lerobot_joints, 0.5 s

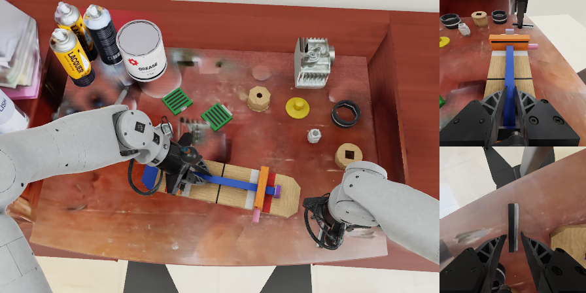R joints -148 26 124 -121 -14 -21 59, 309 -254 18, 0 0 -100, 29 96 0, 34. L joints 158 60 -120 -92 -76 -12 -38, 397 32 44, -10 -65 -75, -99 15 0, 18. Camera 103 -12 972, 38 2 -93, 6 -100 0
{"right_j1.pos": -147.5, "right_j2.pos": 25.8, "right_j3.pos": 124.0, "right_j4.pos": -120.9, "right_j5.pos": -14.4, "right_j6.pos": -21.0, "right_j7.pos": 58.8, "right_grip.pos": 41, "left_j1.pos": 157.8, "left_j2.pos": 60.5, "left_j3.pos": -120.0, "left_j4.pos": -91.7, "left_j5.pos": -75.7, "left_j6.pos": -11.6, "left_j7.pos": -37.7, "left_grip.pos": 22}

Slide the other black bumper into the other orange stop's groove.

{"right_j1.pos": -148.3, "right_j2.pos": 26.3, "right_j3.pos": 123.9, "right_j4.pos": -120.5, "right_j5.pos": -14.8, "right_j6.pos": -20.6, "right_j7.pos": 58.1, "right_grip.pos": 0, "left_j1.pos": 157.8, "left_j2.pos": 60.5, "left_j3.pos": -120.0, "left_j4.pos": -91.7, "left_j5.pos": -75.7, "left_j6.pos": -11.6, "left_j7.pos": -37.7, "left_grip.pos": 0}
